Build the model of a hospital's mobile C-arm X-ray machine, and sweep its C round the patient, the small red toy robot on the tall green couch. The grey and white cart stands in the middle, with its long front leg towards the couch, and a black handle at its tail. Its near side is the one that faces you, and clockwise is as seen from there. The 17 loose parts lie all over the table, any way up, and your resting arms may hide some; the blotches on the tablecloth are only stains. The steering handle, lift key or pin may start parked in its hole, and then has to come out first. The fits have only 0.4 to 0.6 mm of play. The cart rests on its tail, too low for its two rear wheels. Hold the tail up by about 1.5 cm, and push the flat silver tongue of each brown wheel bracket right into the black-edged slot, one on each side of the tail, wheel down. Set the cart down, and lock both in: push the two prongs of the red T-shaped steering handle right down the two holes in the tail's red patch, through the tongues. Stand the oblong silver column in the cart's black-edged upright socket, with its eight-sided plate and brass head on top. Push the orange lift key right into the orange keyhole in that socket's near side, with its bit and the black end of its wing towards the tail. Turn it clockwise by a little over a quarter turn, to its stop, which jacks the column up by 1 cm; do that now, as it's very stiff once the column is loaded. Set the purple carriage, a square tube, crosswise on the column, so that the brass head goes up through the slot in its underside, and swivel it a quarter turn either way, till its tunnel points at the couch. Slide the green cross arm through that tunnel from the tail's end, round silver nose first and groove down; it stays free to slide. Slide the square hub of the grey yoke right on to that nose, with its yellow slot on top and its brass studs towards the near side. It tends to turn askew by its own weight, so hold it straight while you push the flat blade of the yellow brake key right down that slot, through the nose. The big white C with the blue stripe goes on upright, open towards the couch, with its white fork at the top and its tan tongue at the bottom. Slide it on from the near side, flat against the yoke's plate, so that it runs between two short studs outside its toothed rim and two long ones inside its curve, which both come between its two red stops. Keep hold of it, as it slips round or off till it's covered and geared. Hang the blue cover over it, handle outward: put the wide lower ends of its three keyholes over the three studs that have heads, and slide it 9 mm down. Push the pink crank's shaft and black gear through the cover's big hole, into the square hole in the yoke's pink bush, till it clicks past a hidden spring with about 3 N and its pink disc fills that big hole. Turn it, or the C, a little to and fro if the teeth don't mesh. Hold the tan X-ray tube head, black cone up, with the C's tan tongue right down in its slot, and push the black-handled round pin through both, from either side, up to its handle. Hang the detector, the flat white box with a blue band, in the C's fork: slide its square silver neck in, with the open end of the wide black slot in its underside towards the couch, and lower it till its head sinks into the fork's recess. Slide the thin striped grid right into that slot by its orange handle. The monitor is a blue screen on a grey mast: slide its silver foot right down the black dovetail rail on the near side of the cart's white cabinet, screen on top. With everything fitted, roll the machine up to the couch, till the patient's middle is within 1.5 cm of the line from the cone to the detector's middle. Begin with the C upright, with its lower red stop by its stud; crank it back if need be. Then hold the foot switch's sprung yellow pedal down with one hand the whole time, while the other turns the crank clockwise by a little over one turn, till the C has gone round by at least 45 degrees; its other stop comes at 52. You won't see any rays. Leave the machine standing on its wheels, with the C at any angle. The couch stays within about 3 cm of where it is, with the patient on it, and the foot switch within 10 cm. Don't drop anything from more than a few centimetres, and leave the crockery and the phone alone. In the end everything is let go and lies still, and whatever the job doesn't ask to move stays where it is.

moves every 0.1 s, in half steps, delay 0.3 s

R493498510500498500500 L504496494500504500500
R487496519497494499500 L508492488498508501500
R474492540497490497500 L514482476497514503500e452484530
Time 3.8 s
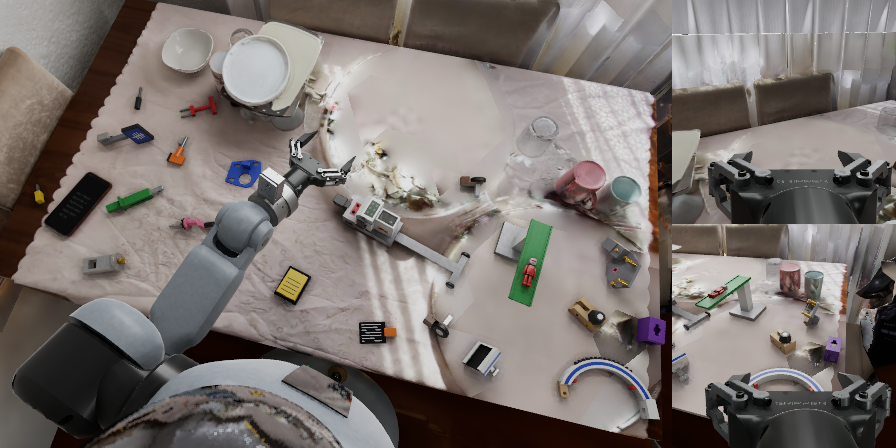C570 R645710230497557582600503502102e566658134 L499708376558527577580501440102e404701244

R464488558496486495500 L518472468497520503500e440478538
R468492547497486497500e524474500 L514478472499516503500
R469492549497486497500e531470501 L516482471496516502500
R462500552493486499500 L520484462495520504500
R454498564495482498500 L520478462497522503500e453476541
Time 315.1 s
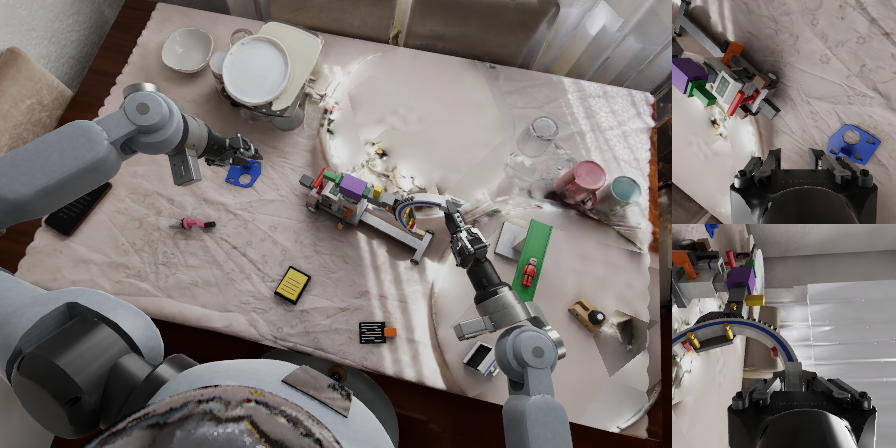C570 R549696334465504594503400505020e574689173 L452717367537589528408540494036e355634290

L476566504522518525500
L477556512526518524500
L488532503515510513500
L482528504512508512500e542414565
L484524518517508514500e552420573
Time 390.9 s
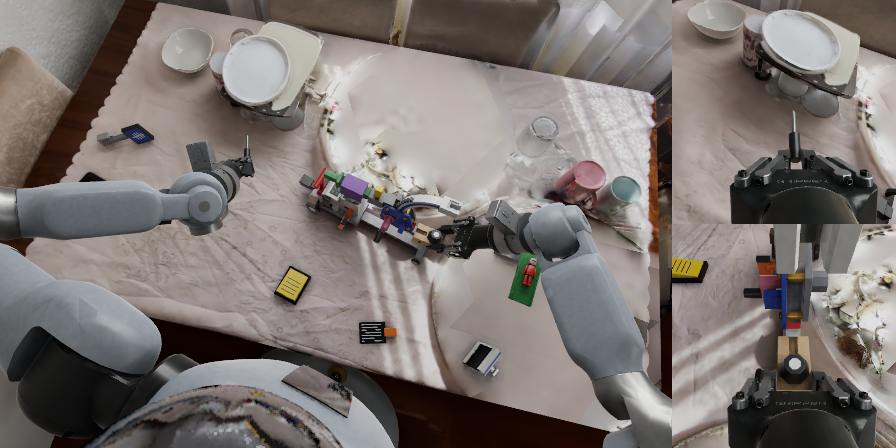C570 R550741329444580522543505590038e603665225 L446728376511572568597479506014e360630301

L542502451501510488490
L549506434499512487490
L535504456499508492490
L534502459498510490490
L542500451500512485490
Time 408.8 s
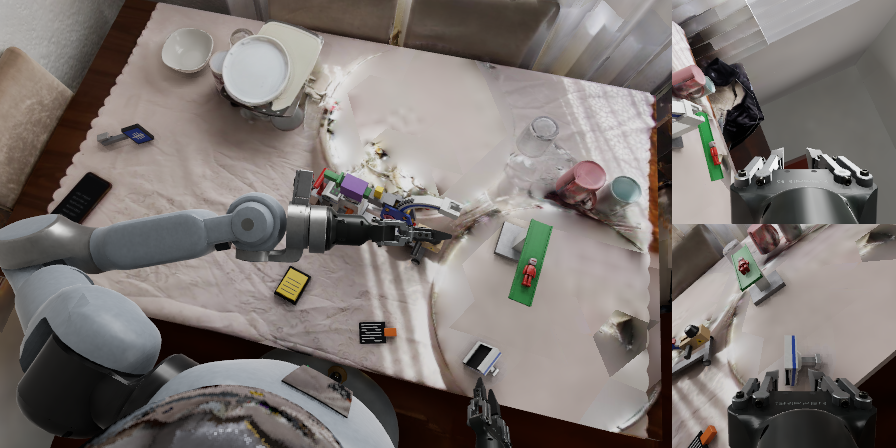C570 R572734251523562575564548440036e579628131 L541664306600506496504408460028e376669298

R501508508
R503508507
R502510505
R501512508
R504512509
R504512509
R504512509
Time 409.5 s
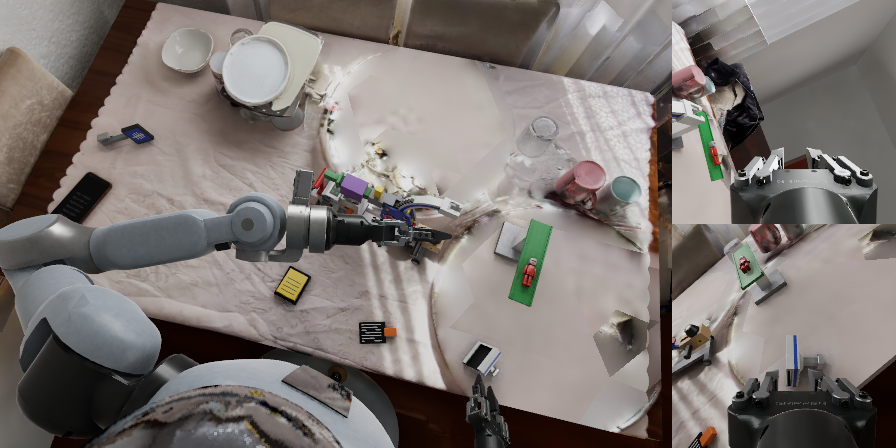C570 R572736253523562575564549440036e579630132 L541664306600506496504408460028e376669298

R503510507
R503510507
R504512509
R505512511
R505510511
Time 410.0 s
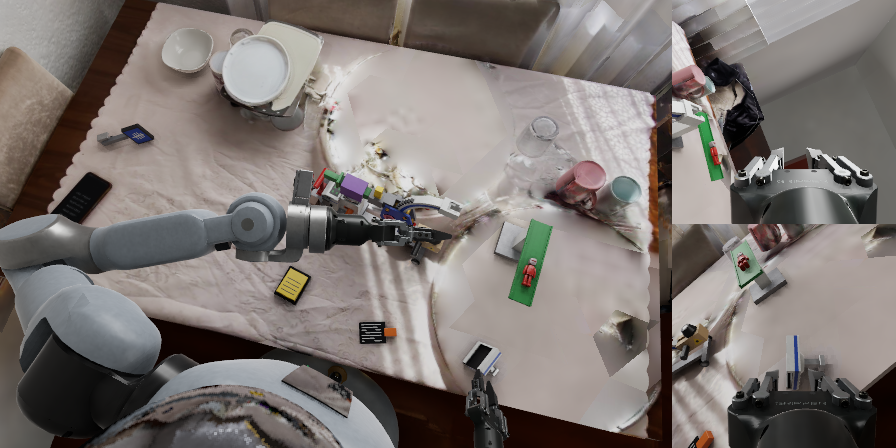C570 R572738255523562575564549441036e579634132 L541664306600506496504408460028e376669298

R503508507
R503508507
R503510507
R504512509
R506510508
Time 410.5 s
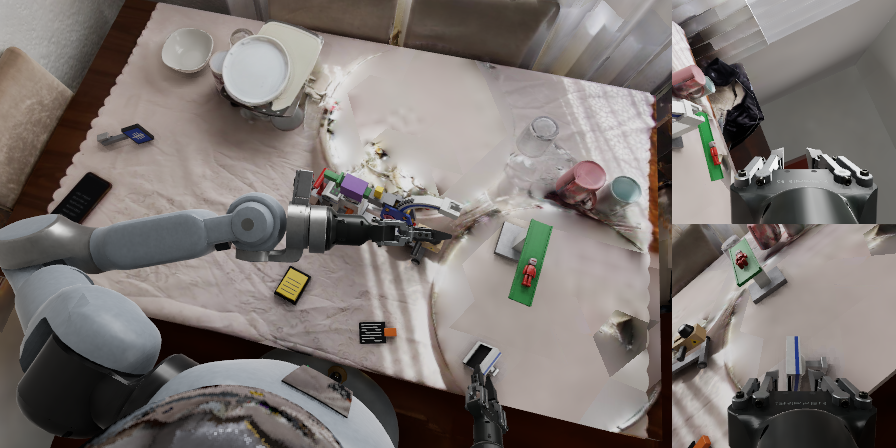C570 R573740258523562575564549441036e578638133 L541664306600506496504408460028e376669298

R505508506
R502508505e490516498
R501508502e490512498
R503504501
R503502501500502500465
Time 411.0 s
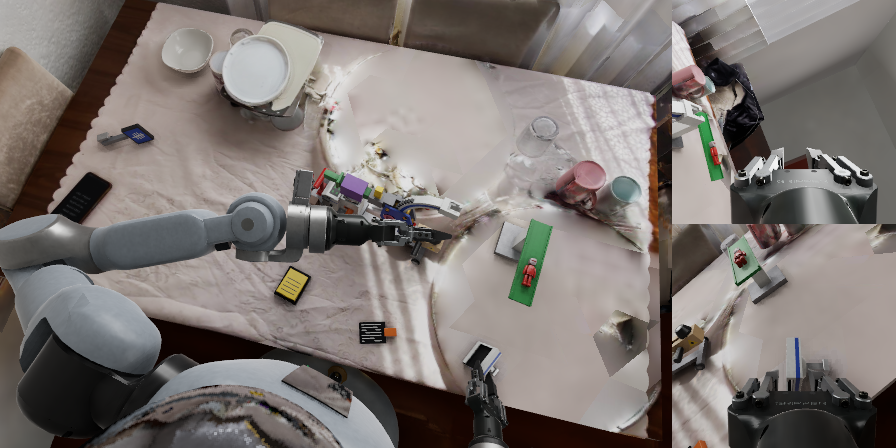C570 R574742260523562575564549440036e577641133 L541664306600506496504408460028e376669298

R500502500500502500465
R500502500500500500477
R500502500500500500483
R500502500499500498482
R500502500499500498482
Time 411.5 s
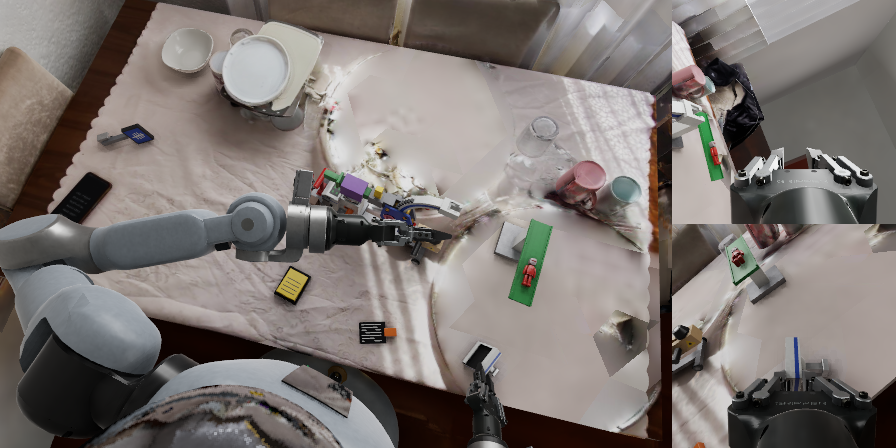C570 R574742260524562575564549440019e576642133 L541664306600506496504408460028e376669298

hold
hold
hold
hold
R501494497
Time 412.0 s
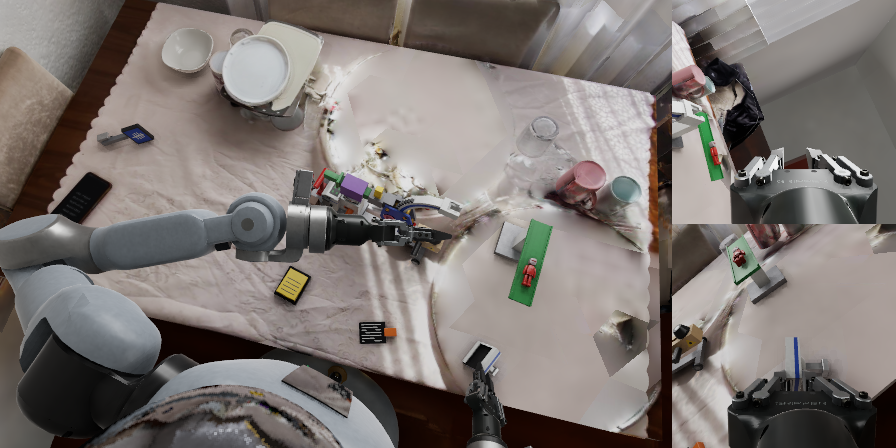C570 R574742260524561575564548440019e576642133 L541664306600506496504408460028e376669298

R501488497
R501472502501498497490
R500458509502496495490
R498450516503492488490
R497448523504488481490
R496454530506486473490
R496458535508484468490e495518502
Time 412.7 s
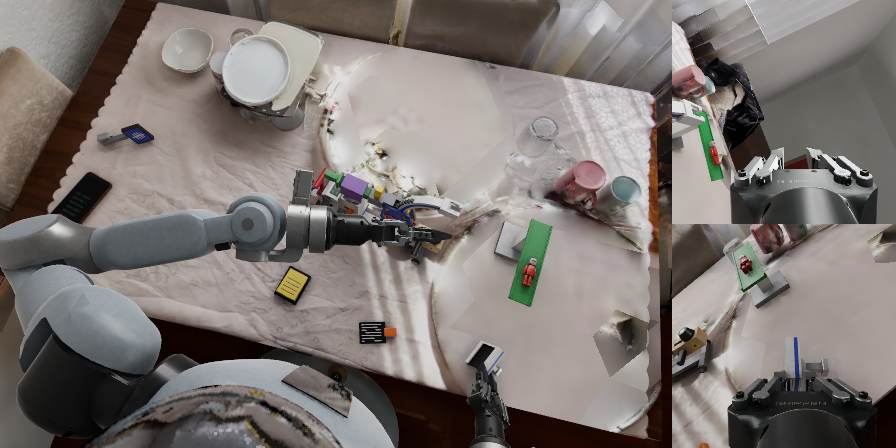C570 R574736261525560576568545442019e578639133 L541664306600506496504408460028e376669298

R494464536508482468490
R496468535508484468490
R498470536507484466490
R498474534507482466490
R498474534507482466490
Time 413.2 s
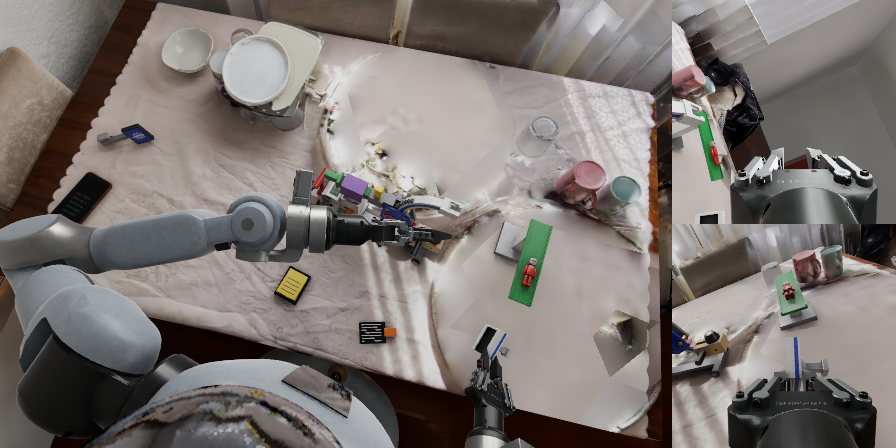C570 R573726269529548583586525455019e579641134 L541664306600506496504408460028e376669298

R499478533507484466490
R498478534508484468490
R499480533505484467490
R500480535505484467490
R500478535507482466490
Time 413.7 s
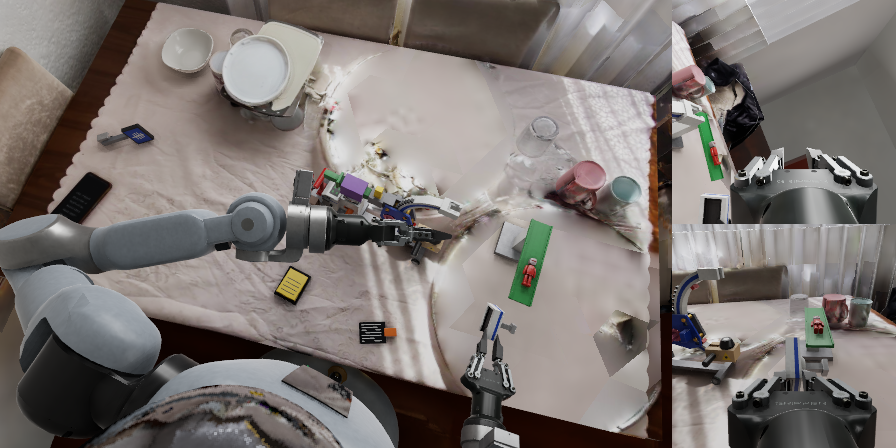C570 R573719277528533590596499471019e578647136 L541664306600506496504408460028e376669298

R499478533507482466490e497522508
R498482534507482466490e497522508
R502480534507484466490
R502482534507484466490
R498482534507482466490
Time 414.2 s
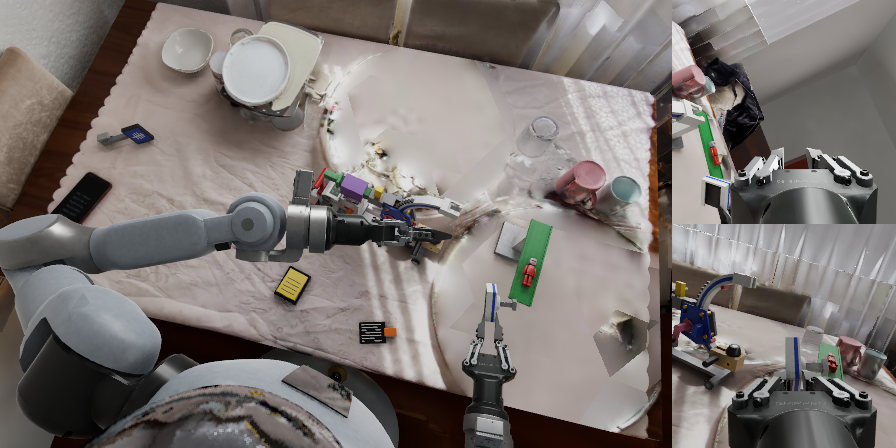C570 R572714286521520596594470485019e579652139 L541664306600506496504408460028e376669298

R498484534507482466490
R499484533506484464490
R499484533506484464490
R500484535505482467490
R500484535505482467490
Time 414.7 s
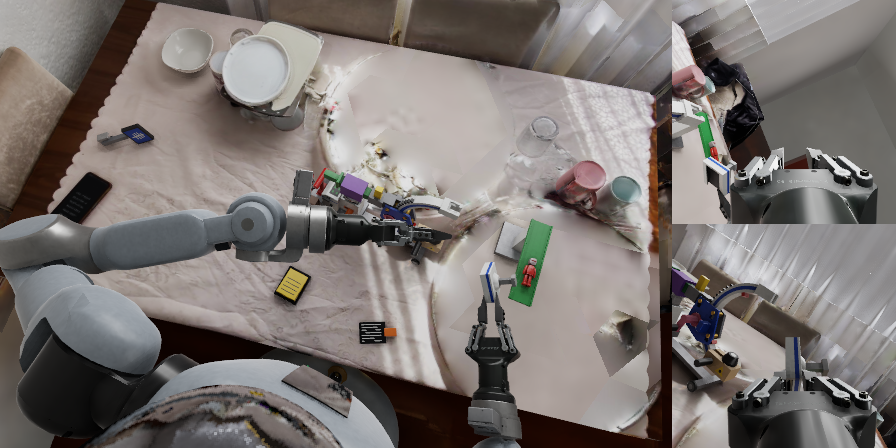C570 R571710293512510599583445495019e581656143 L541664306600506496504408460028e376669298

R500482535507482466490
R499484533507482466490
R501486532506484464490e509516520
R499488533506484464490e507518521
R502486534507484466490
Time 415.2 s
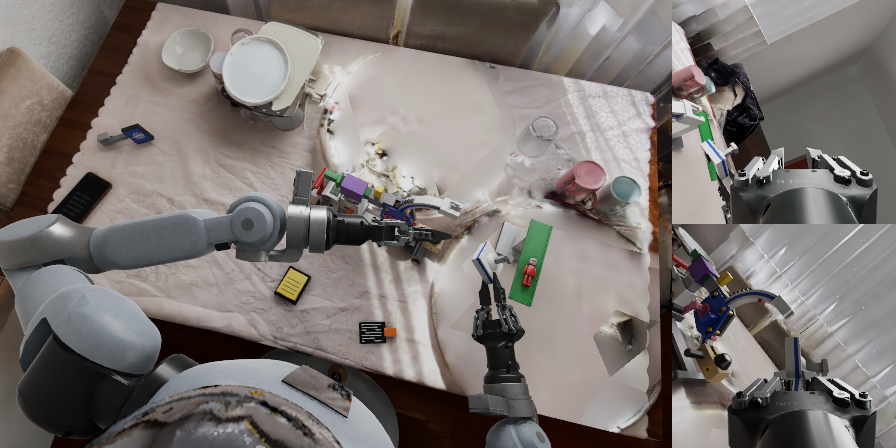C570 R570706303497503600560420504019e585660149 L541664306600506496504408460028e376669298

R503486536507482466490
R502490534507482466490
R502492534507484466490
R502496534507484466490
R499496533508484468490
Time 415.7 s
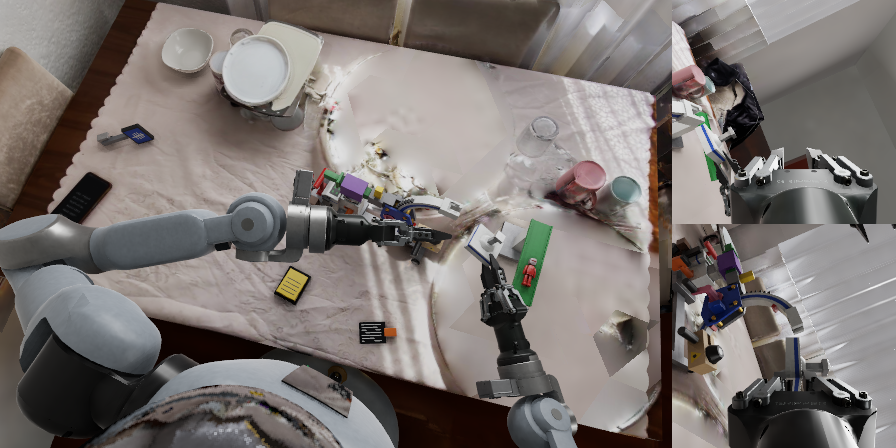C570 R569703310483501598534406506019e588663154 L541664306600506496504408460028e376669298

R503498521503492481490
R499498518501494488490
R490498517502492486490
R493496518503494488490
R490498513501496493490
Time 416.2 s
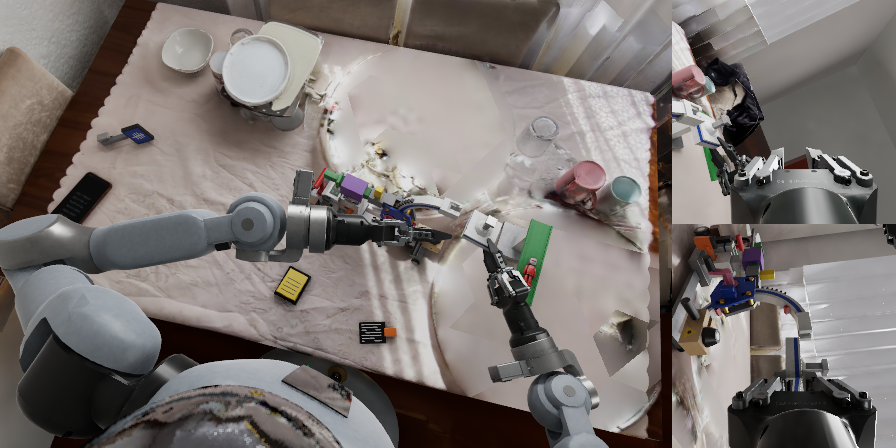C570 R568703317470502596508400505019e591667161 L541664306600506496504408460028e376669298

R489500509
R488498508
R492496506
R492496506
R494496505
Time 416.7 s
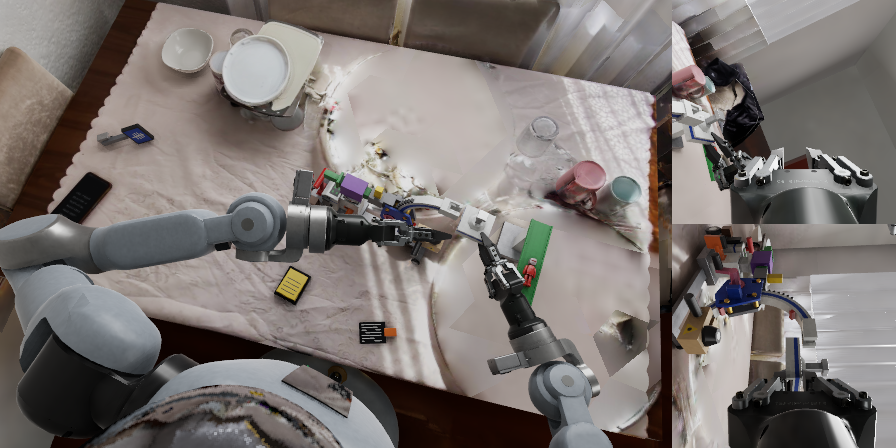C570 R566703320468503595502400504019e591669164 L541664306600506496504408460028e376669298

R495496502
R496496502
hold
hold
hold
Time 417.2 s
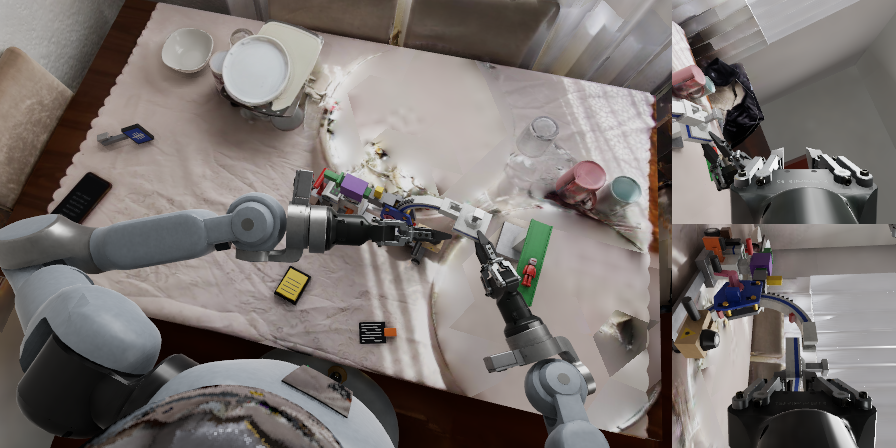C570 R565703321468503595502400504019e591670164 L541664306600506496504408460028e376669298

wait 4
R497502499
R495504498
R490504498
R486504498
R484506498
R485506500
R487504501
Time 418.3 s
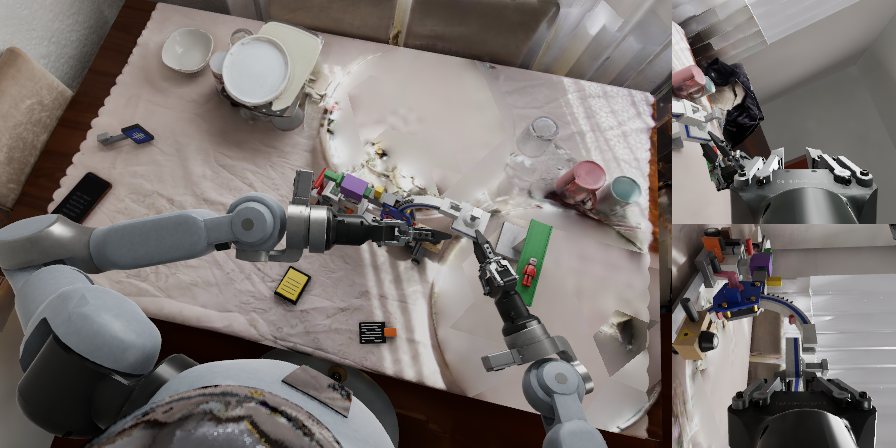C570 R564703321468503595501400503019e590670164 L541664306600506496504408460028e376669298

R490502502
R494502501
hold
hold
hold
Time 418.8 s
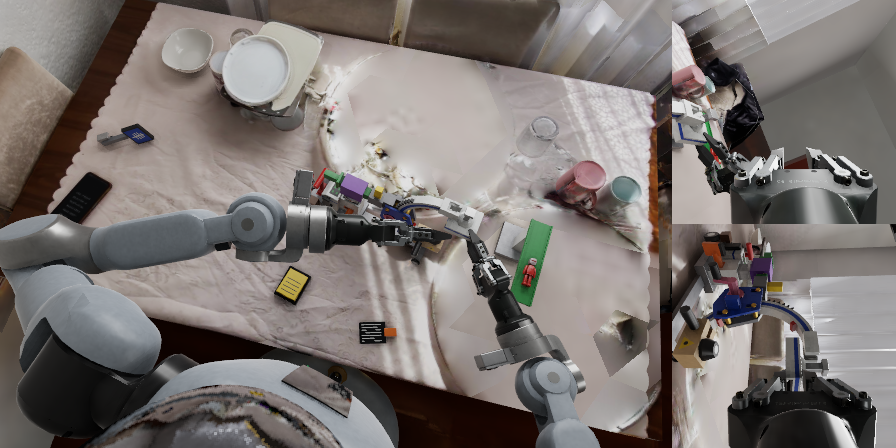C570 R561703321468503595502400504019e589671164 L541664306600506496504408460028e376669298

R498502501
R496502502
R495500502
R493500503
R493500503
R495500502
R495500504
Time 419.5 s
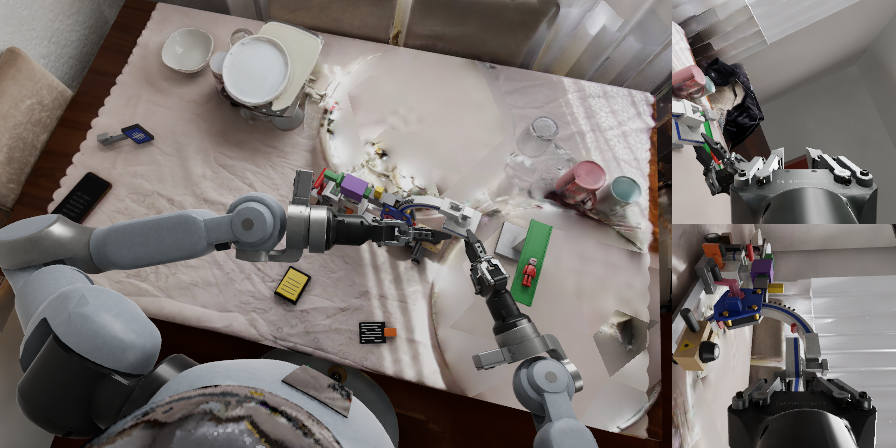C570 R560704322468503595502400504019e589672165 L541664306600506496504408460028e376669298

R494500505
R491498504
R489498505
R491498504
R492500506
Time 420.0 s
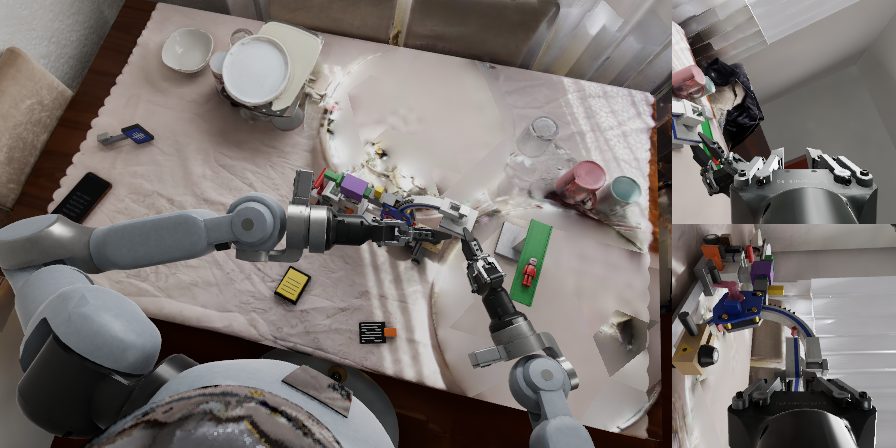C570 R559704323468503595502400504019e588673165 L541664306600506496504408460028e376669298

R490500507
R491500504
R491498504
R489500505
R491498504
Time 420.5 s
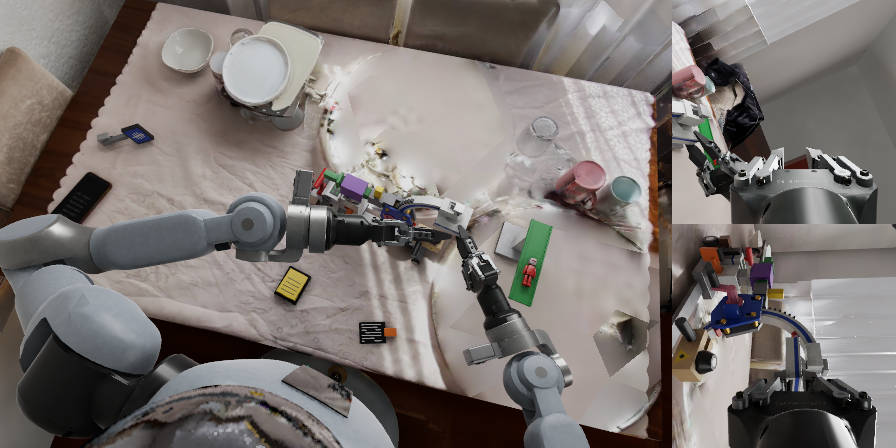C570 R556704324468503595502400504019e587675166 L541664306600506496504408460028e376669298

R493500503
R495500504
R496500502
hold
hold
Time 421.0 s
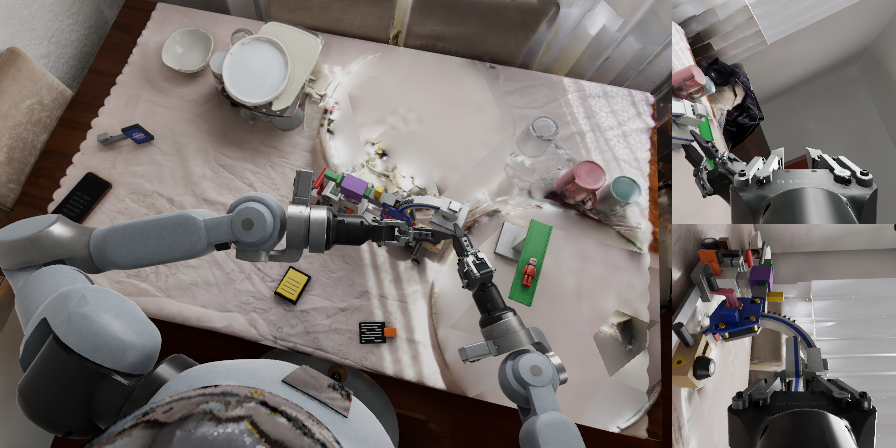C570 R554704325468503595502400504019e587676167 L541664306600506496504408460028e376669298

hold
R500502500501500497508
hold
R500504500
R500506500
R500506500
R500506500
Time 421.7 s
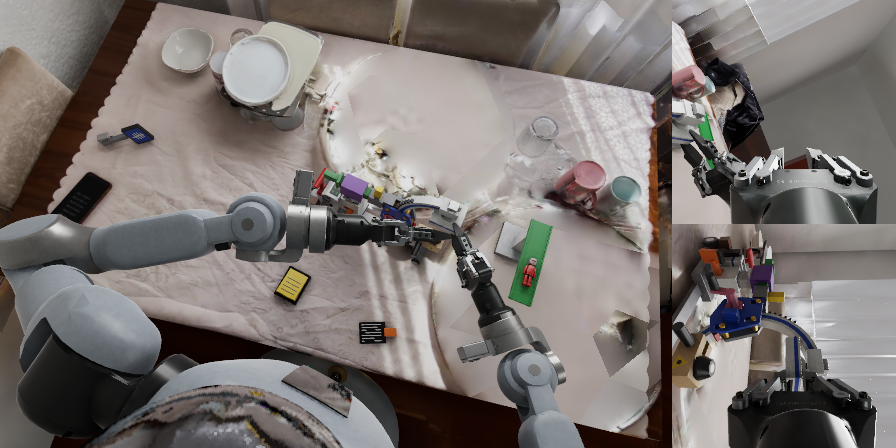C570 R554704325468503595501400503019e587676167 L541664306600506496504408460028e376669298

hold
hold
hold
hold
R499502498500500500516
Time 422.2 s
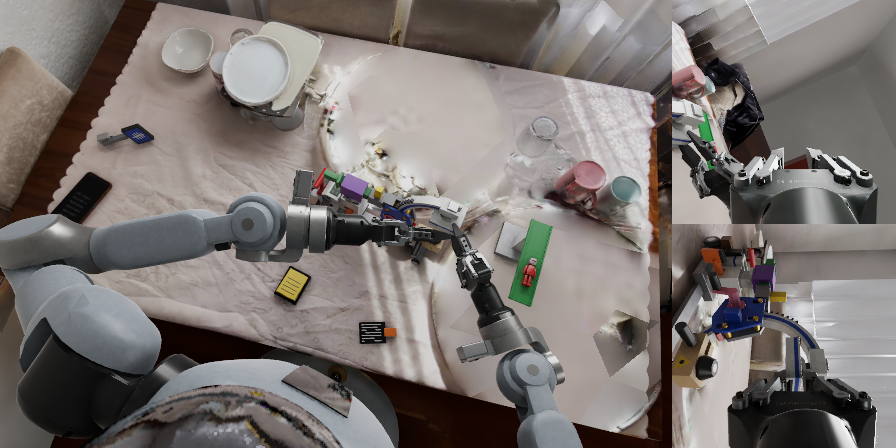C570 R554705325468503595501400503019e586676167 L541664306600506496504408460028e376669298

R499502498500500500516
R500500500500500500512
hold
hold
hold
hold
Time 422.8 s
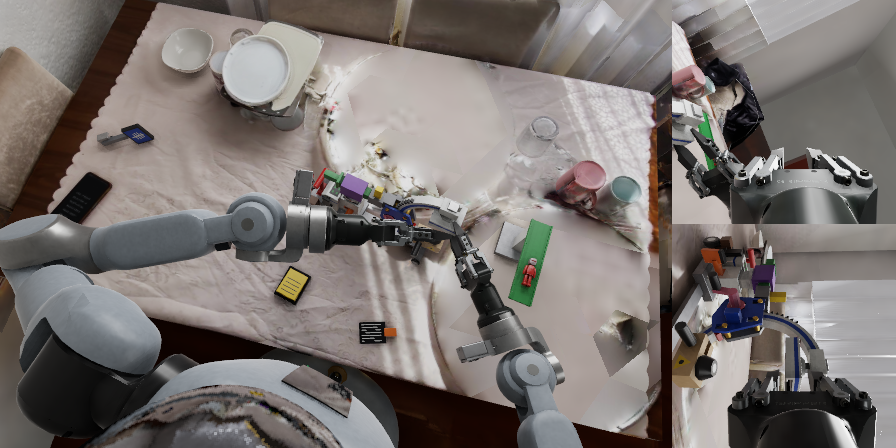C570 R554705325468503595501400503034e586676167 L541664306600506496504408460028e376669298

R502502495 L502500499501498502500
R503502492 L503502501502496505500
R507500477 L507502501503494512500
R511500466 L511502500504492518500
R515502454495500502500 L515502500504490524500
R513502446490498502500 L517504499506490528500
R505504447484496503500 L517506499508488527500
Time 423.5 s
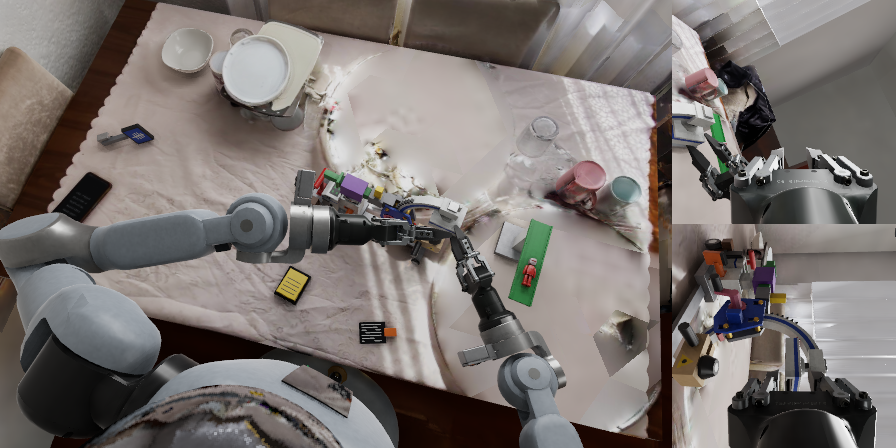C570 R555705321467502595500400503034e588672164 L542667308599516502516410459028e379670300

R497506453476494504500 L517510499506488528500
R485510461469492505500 L519512498506488528500
R481512467465492505500 L519512503507488530500
R477516469463492506500 L518518501507488530500
R478516470463492506500 L519520503507488530500
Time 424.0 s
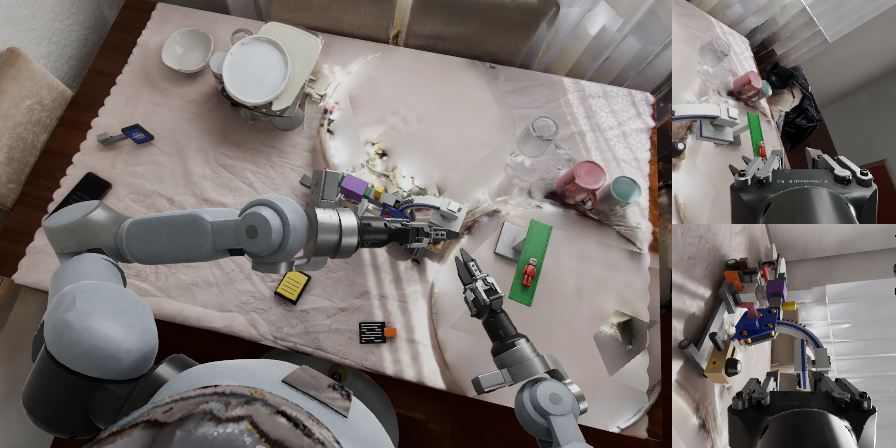C570 R556707310464518591504402521034e594659158 L546672310589543515545421459028e396676309

R479518472466492507500 L517522503505490526500
R481518473466492507500e510492509 L516516506504490520500
R481522473466492507500 L509514505504494514500
R483520477468492506500 L507510501501496508500e522460539
R482524475466492507500 L503506503e504450542
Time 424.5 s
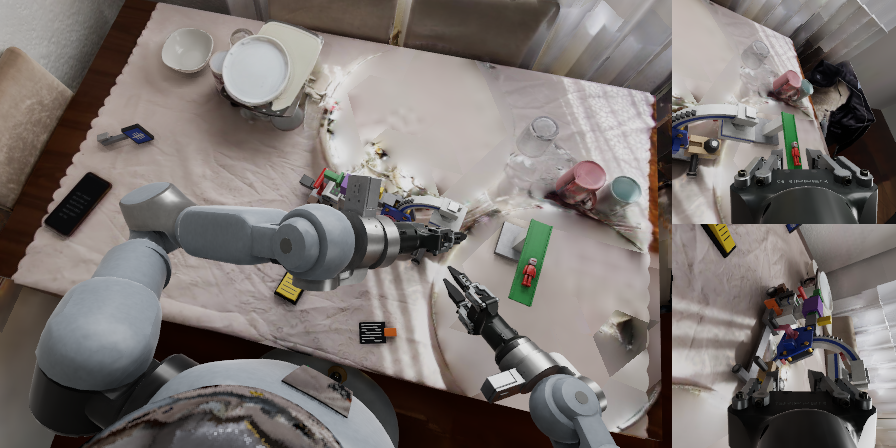C570 R550715301456546577508417554034e599651160 L550677311574562527567437461028e419677319

R480526476464492507500
R483528477464492507500
R484530479466494507500 Le495468522
R483532477466494507500 Le493458527
R480534476464492507500
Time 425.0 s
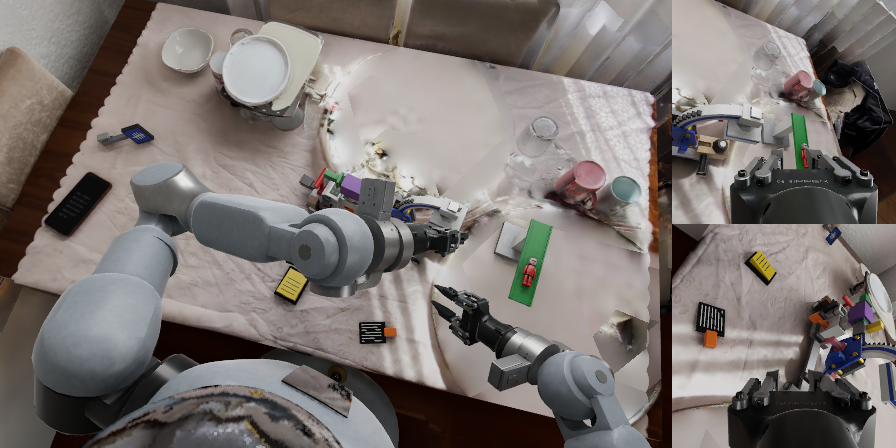C570 R544722293447565554507440580034e600656166 L550679311571565528570440462028e424671325

R483536477464492507500
R483536477464494507500 Le497472517
R484538479466496507500 Le495462522
R486534482472496506500
R487528486478496505500
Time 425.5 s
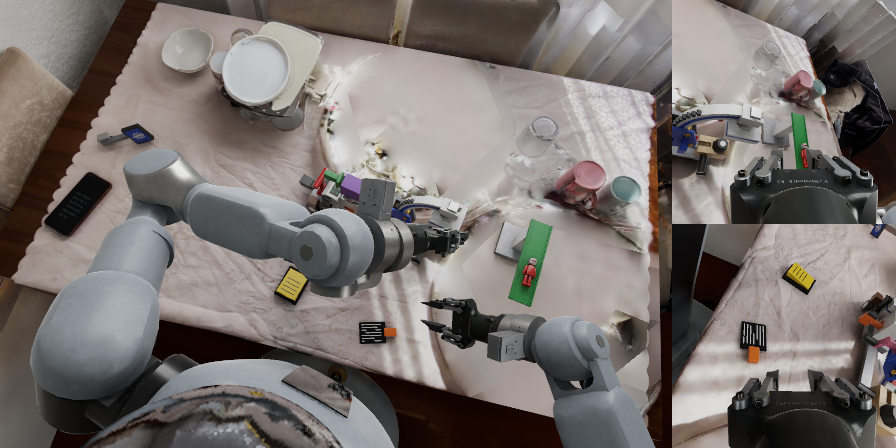C570 R540731286440575529504467594034e600665176 L551679311571565528570440462028e423666328

R492524488482496504500
R493520490486498502500 Le497466517
R495516494488498503500e515488524 Le496460521
R495512494490498502500e520480524
R504514494491500500500
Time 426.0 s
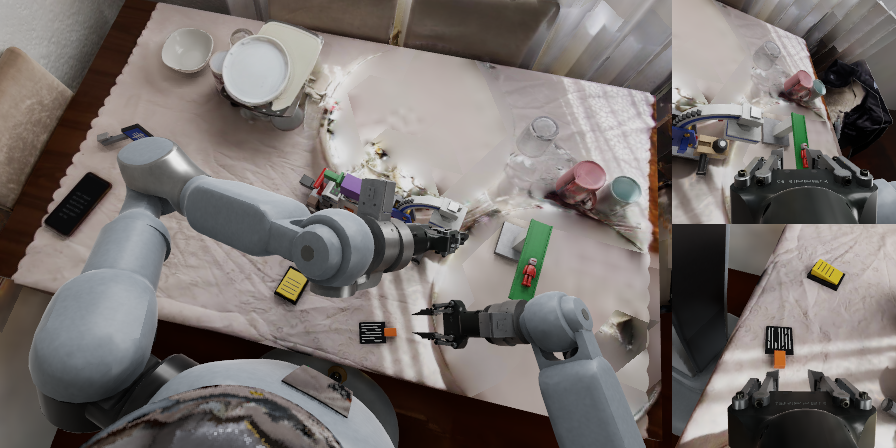C570 R537738281437577510501488599034e599672186 L551679311571565528570440462028e422662331

R499510494494500501500
R497510493492500501500 Le498470514
R496510495492498501500e513486520 Le498464516
R497506497e517478519
R504504498
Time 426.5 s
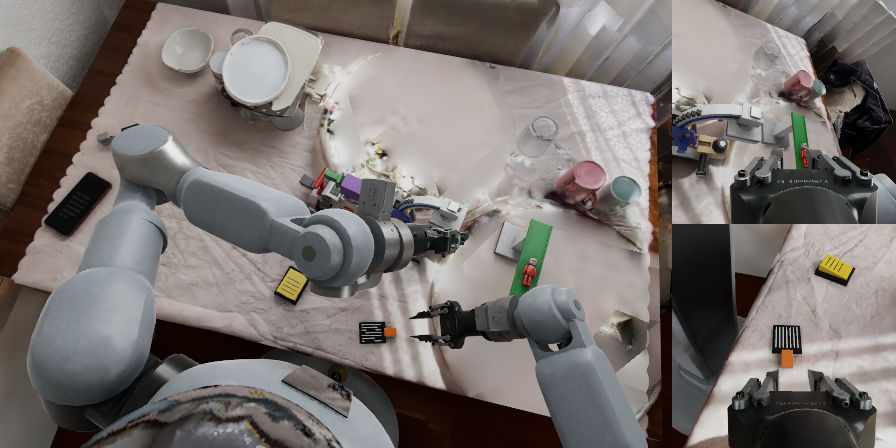C570 R536742279435576503500496600034e601670190 L551679311571565528570440462028e421657333

hold
hold
hold
hold
R497504499
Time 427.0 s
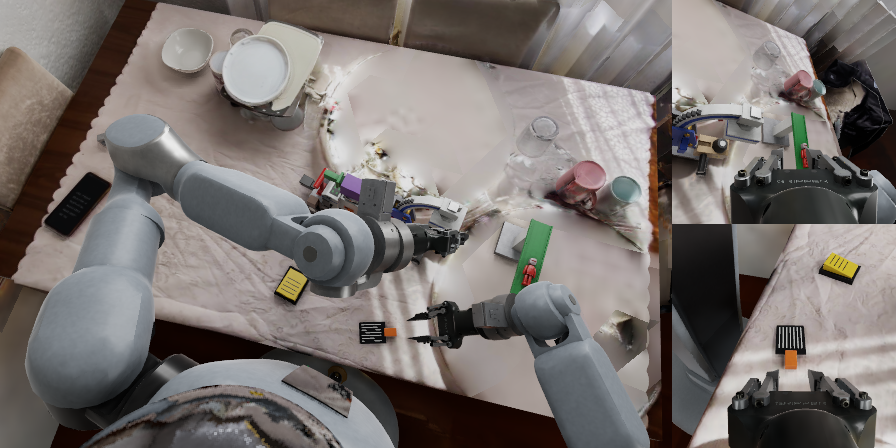C570 R535743278435576500499498600034e603668193 L551679311571565528570440462028e421653335

R493508499498500501500
R493508499
R491510500e509490509
R490512498e511486510
R494512496
R492512497
R491512500498500501500
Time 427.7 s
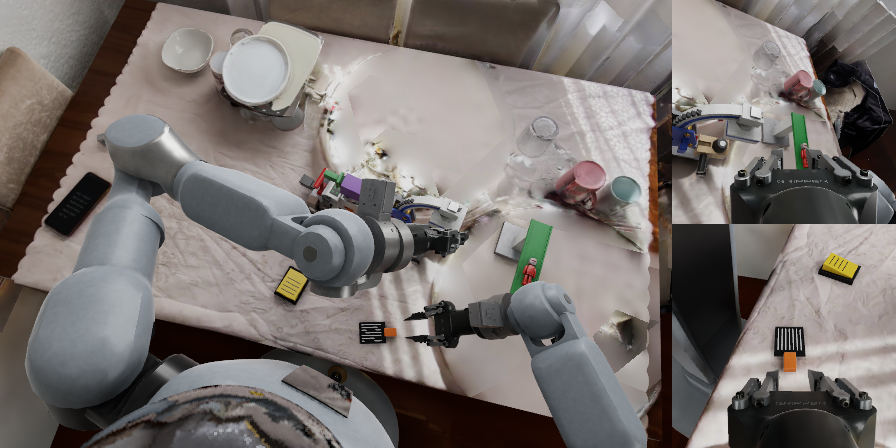C570 R533745279435576500499499600034e603668194 L551679311571565528570440462028e421653335

R488512499
R489512496
R489512496e506494508
R488514497e506494508
R492512497
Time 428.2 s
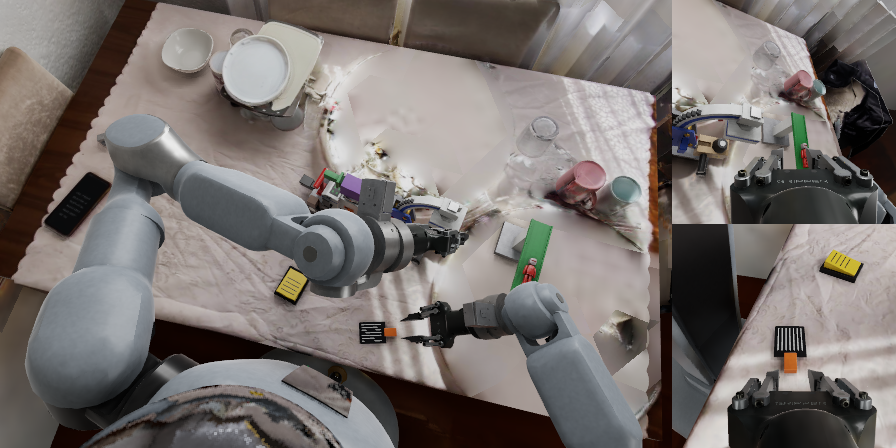C570 R532747279434576500499499600034e603668196 L551679311571565528570440462028e421653335

R493510499
R491510500
R488512499
R488514497
R489514496
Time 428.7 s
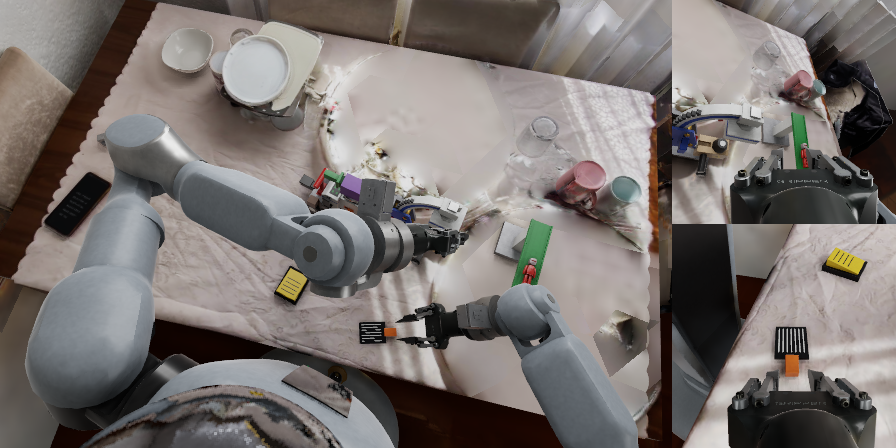C570 R529749279434576500499499600034e604668197 L551679311571565528570440462028e421653335

R491512495
R490510498
R492506497e503496507
R497504497e504494505
R501502497498500501466
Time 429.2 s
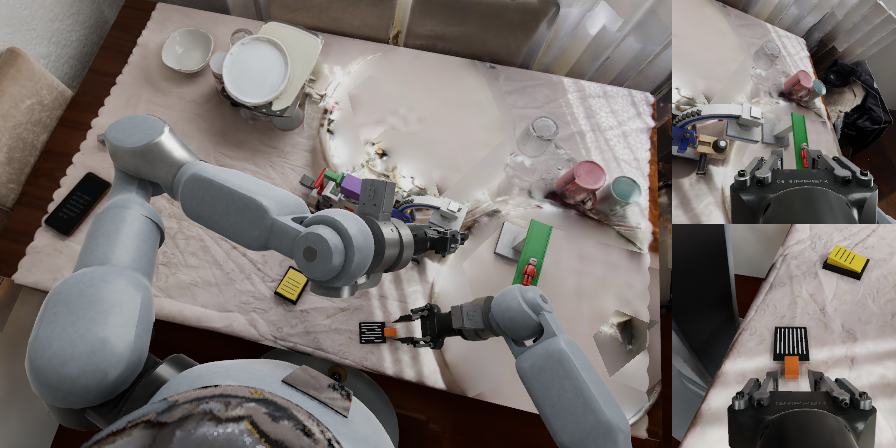C570 R527752279434576500499499600034e603669198 L551679311571565528570440462028e421653335

R500500500498502501466
R500500500500500500478
R499500498500500500484
R499500498500500500484
R500500500500500500484
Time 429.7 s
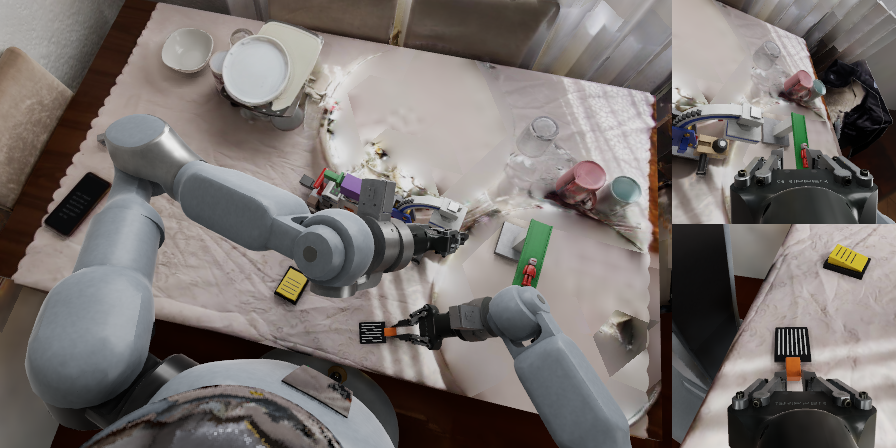C570 R527752278434575499499500600018e603668198 L551679311571565528570440462028e421653335

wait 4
R497494499
R497486499
R503464501
R509444505
R517420514502504499490
R522404519500506500490
R531394526502506499490
R537390529503508501490
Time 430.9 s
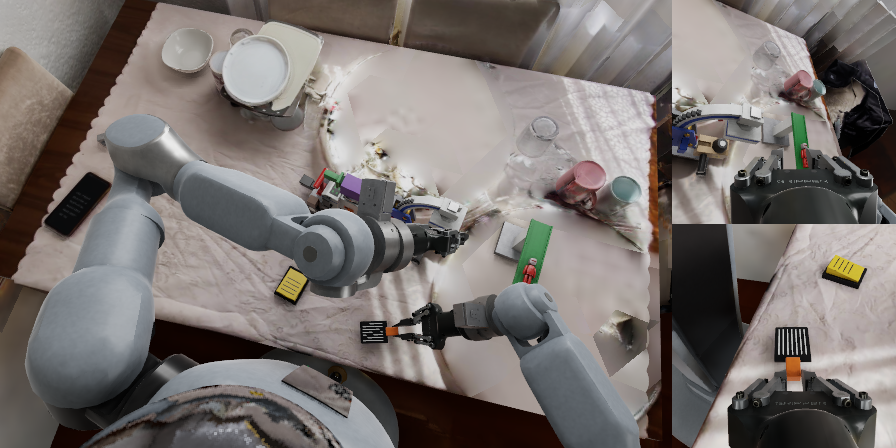C570 R528742278434575499500501600018e605665197 L551679311571565528570440462028e421653335

R547394532503510501490
R553398535503512501490
R560404541501514502490
R567408547501516502490e519454504
R576418552501518502490e518454507
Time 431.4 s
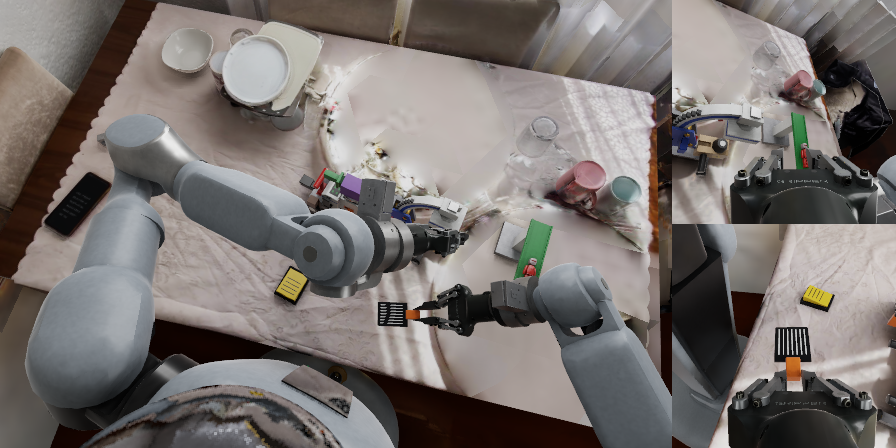C570 R537716285433574504508502600018e610656196 L551679311571565528570440462028e421653335

R585426552500520500490
R575448545500518500490
R566460545501516502490
R559470539499514503490
R538480527501510502490e510470507
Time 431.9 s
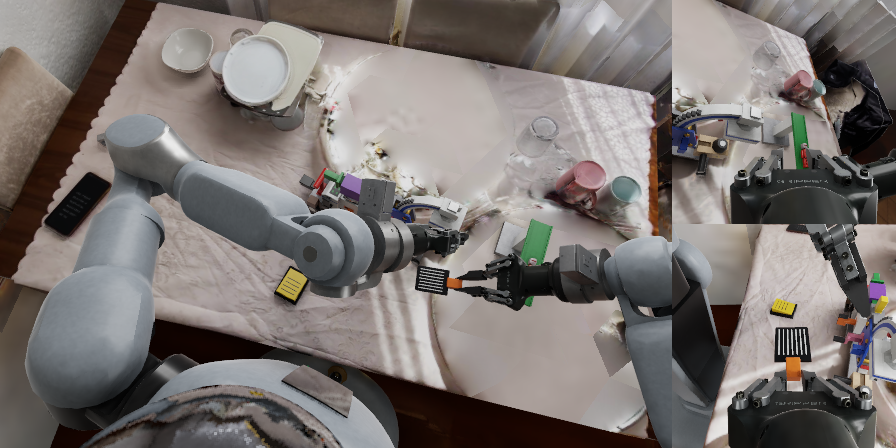C570 R555697296433573514523502597018e614647197 L551679311571565528570440462028e421653335

R541490528501510502490e510470507
R556504532498514501490
R564504540499516503490
R556520536499514503490
R550534533499512503490
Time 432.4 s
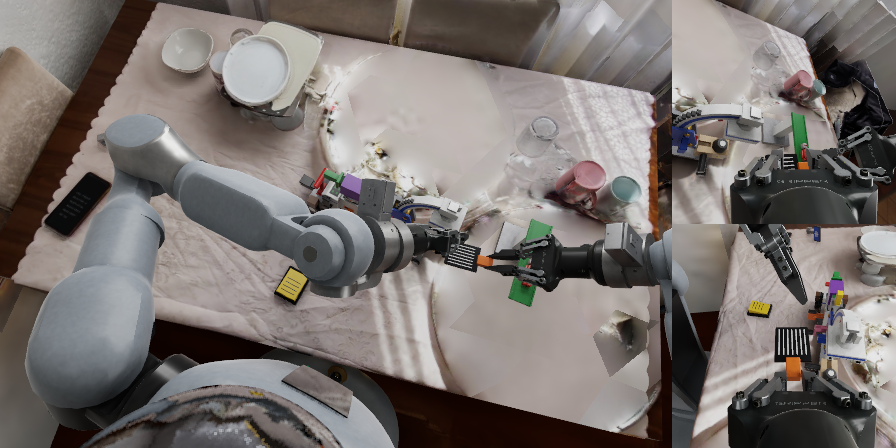C570 R566693304433571521532502595018e615643199 L551679311571565528570440462028e421653335

R541538528499510503490e503494516
R527530516498506501490e505486511
R519526513498506501490
R511524515
R507528510
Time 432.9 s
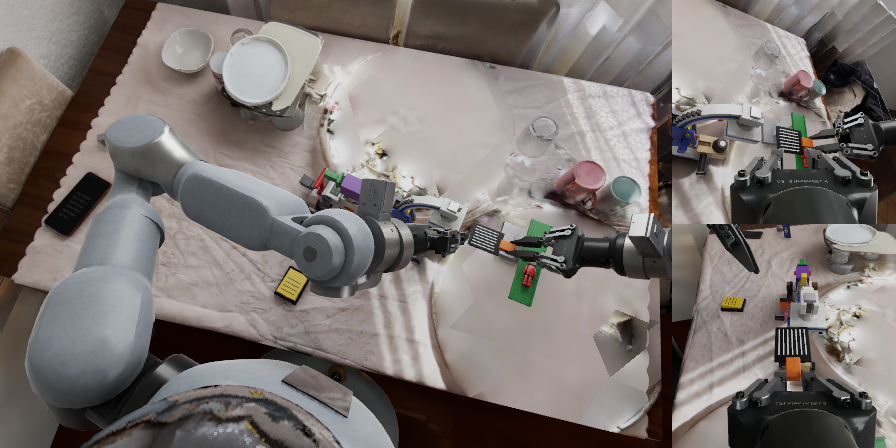C570 R579700312434570527542504591018e615644203 L551679311571565528570440462028e421653335

R504524509500502500490
R506520508500504500490e502492505
R503514501e503486503
R499508503
R495504509
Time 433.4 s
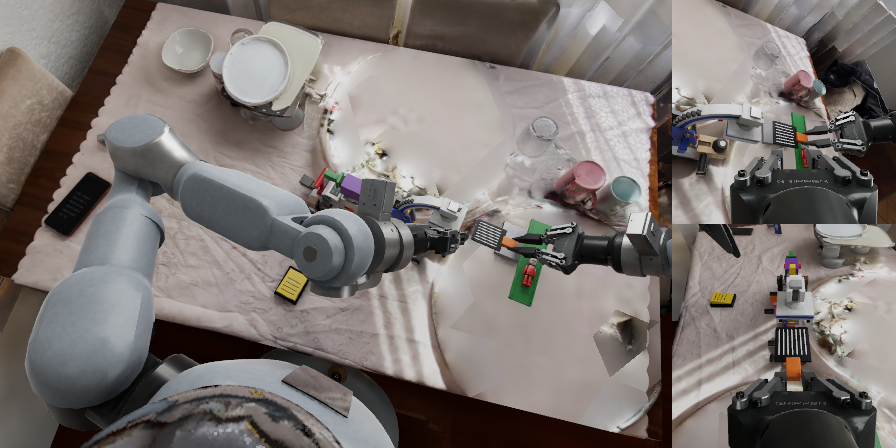C570 R580705315434569530544504590018e615644205 L551679311571565528570440462028e421653335

R491506510
R494506505
R495504502
R493502503e503486503
R495502502e503486503
